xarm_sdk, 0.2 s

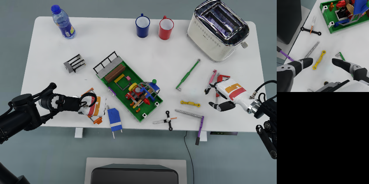R 411 -273 224, -3 55 -84, 90 38 22, 32, tips -8 104 205, -9 160 209, -16 119 145, -37 123 145, -55 128 144. L 357 193 132, 5 36 -93, 12 -93 -35, 17, tips -16 125 183, -11 171 183, 1 134 131, 21 141 129, 39 150 128. Camera 182 -12 1023, 29 1 -96, 4 -100 0
right.set_servo_cartesian([411.3, -273.2, 224.0, 165.2, -30.2, 120.5])
right.set_gripper_position(261)
right.move_thumb(-7.6, 104.4, 204.6)
right.move_index(-8.9, 159.8, 208.7)
right.move_middle(-16.1, 119.1, 144.9)
right.move_ring(-36.5, 123.4, 144.8)
right.move_little(-55.0, 128.1, 144.2)
left.set_servo_cartesian([357.0, 193.2, 132.2, -159.2, -5.0, 5.5])
left.set_gripper_position(153)
left.move_thumb(-16.3, 124.8, 183.4)
left.move_index(-10.6, 170.6, 182.7)
left.move_middle(1.1, 134.2, 130.9)
left.move_ring(20.6, 141.0, 129.4)
left.move_little(38.6, 150.0, 128.4)

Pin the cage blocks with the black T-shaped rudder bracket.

right.set_servo_cartesian([411.3, -273.0, 224.1, 165.2, -30.2, 120.5])
right.set_gripper_position(296)
right.move_thumb(-7.6, 105.2, 204.5)
right.move_index(-8.9, 159.2, 208.5)
right.move_middle(-16.1, 119.1, 144.8)
left.set_servo_cartesian([355.2, 187.5, 142.2, -166.4, -1.9, 12.0])
left.set_gripper_position(0)
left.move_thumb(-16.3, 124.7, 183.4)
